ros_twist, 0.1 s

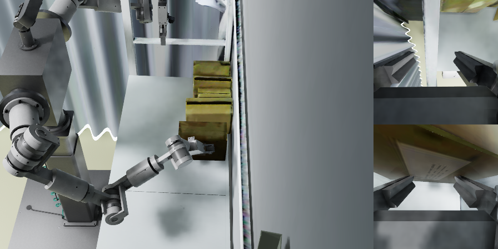R 570 -102 63, 30 49 -82, 94 -2 33, 74. L 398 465 223, -1 -3 -100, -1 -100 3, 74. Camera 521 -1312 1615, 0 66 -75, 100 1 0

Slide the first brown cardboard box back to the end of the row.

right_twist: {linear: {x: -0.006, y: 0.118, z: 0.018}, angular: {x: 0.02, y: -0.03, z: 0.05}}
right_gripper: {position: 0.074}
left_twist: {linear: {x: 0.000, y: 0.000, z: 0.000}, angular: {x: 0.00, y: 0.00, z: 0.00}}
left_gripper: {position: 0.074}
